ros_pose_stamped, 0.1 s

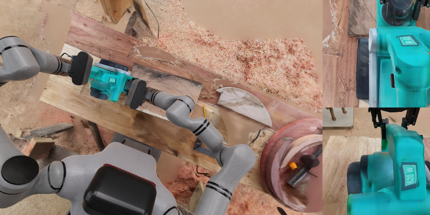R 288 130 126, -3 67 -74, 100 4 -1, 41. L 272 302 176, 1 -8 -100, -99 -12 0, 34. Camera 322 -4 920, -8 -4 -100, 39 -92 0
right_pose: {position: {x: 0.2881, y: 0.1299, z: 0.1260}, orientation: {x: -0.648, y: -0.672, z: -0.245, w: 0.261}}
right_gripper: {position: 0.0414}
left_pose: {position: {x: 0.2719, y: 0.3022, z: 0.1756}, orientation: {x: 0.747, y: -0.664, z: 0.032, w: 0.027}}
left_gripper: {position: 0.0342}

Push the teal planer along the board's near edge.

right_pose: {position: {x: 0.2893, y: 0.1194, z: 0.1240}, orientation: {x: -0.649, y: -0.673, z: -0.242, w: 0.259}}
right_gripper: {position: 0.0000}
left_pose: {position: {x: 0.2719, y: 0.2946, z: 0.1743}, orientation: {x: 0.745, y: -0.665, z: 0.032, w: 0.028}}
left_gripper: {position: 0.0000}
